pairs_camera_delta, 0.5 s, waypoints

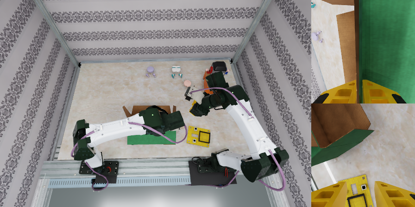R 178 19 805, -46 23 86, 44 -78 45, 30. L 10 77 808, 2 -8 100, -4 100 8, 3. Camera 956, -1 -49 -87

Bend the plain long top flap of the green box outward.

R: position x=+0 y=+0 z=+0 grip=+1 | L: position x=+18 y=+9 z=+3 rotation rx=-4.1 ry=+4.5 rz=+0.4 grip=-3
